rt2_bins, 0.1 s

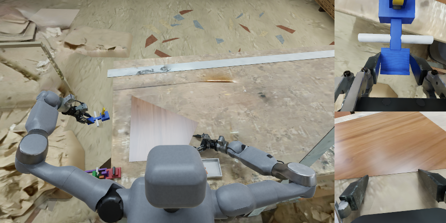R 437 -159 5, 38 81 -45, 91 -42 1, 87. L 517 497 132, 18 -42 -89, -92 -39 0, 46. Camera -113 31 1141, 57 -2 -82, 0 -100 2

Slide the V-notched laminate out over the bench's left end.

0 131 131 128 128 128 129 5 128 128 128 128 128 128 255
